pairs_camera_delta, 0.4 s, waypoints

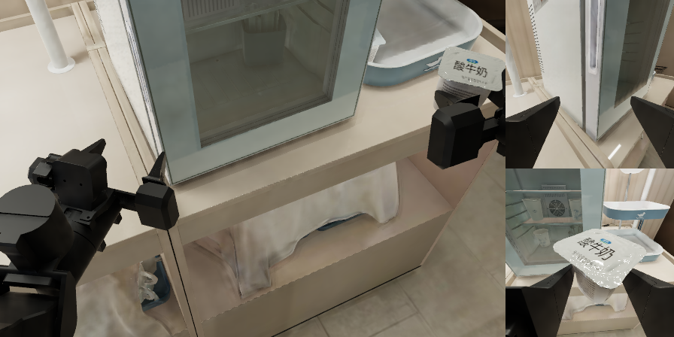R 245 -89 522, -34 -51 79, 93 -29 21, 52. L -165 -20 602, 28 -72 64, 96 20 -19, 86. Camera 615, 0 -63 -77

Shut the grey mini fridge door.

R: position x=+18 y=-91 z=+130 rotation rx=-0.4 ry=+7.4 rz=+9.3 grip=-4 | L: position x=+0 y=+0 z=+0
